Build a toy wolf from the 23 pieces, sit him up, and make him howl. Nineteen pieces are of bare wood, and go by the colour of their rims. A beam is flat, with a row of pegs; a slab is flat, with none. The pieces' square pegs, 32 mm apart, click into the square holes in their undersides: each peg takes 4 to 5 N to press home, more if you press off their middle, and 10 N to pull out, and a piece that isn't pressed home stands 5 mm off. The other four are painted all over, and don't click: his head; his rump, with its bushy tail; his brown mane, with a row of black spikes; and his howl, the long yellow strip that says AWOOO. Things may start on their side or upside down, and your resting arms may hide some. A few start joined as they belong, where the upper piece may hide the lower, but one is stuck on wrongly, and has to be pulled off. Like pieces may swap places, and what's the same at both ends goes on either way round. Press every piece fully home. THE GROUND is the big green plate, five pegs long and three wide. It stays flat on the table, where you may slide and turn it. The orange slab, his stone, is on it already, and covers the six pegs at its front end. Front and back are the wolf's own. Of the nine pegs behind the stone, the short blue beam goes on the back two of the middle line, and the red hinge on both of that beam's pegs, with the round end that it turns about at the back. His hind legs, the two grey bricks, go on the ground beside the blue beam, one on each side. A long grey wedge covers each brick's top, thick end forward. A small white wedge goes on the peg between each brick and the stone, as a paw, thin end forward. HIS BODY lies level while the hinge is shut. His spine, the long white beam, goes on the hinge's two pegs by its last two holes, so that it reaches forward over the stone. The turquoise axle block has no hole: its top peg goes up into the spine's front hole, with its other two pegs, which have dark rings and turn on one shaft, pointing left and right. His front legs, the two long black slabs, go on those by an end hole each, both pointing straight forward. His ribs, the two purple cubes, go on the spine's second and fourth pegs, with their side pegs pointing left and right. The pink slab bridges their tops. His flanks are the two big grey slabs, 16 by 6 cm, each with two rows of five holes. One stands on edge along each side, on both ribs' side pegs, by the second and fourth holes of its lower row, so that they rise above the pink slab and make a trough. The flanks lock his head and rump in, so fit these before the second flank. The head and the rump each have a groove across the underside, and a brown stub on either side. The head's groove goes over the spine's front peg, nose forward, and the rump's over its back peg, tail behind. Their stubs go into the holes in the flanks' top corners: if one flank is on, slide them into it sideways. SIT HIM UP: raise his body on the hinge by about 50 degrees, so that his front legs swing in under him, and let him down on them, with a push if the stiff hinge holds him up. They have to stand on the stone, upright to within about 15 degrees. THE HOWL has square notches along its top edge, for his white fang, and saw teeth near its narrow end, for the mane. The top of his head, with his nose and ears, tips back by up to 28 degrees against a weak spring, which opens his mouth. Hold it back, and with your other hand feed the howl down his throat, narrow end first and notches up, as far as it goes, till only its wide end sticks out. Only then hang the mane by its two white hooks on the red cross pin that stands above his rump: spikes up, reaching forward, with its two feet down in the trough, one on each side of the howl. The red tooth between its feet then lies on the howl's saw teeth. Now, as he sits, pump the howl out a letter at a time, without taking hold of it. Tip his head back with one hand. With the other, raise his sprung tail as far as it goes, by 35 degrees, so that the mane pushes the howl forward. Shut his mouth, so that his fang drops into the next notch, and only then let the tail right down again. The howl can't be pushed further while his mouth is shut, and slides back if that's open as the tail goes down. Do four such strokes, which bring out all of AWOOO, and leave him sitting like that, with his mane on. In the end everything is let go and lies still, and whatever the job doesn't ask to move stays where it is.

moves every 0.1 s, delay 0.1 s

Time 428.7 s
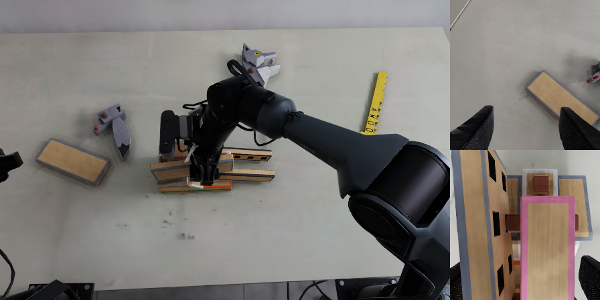C564 R485658315470595497494501600080 L399628301474572564593501536055

R498503498
R498502498
R499502498
R499502499
R499502499
R499502499
R499502499
R499502499
R499502499
R499502499
hold
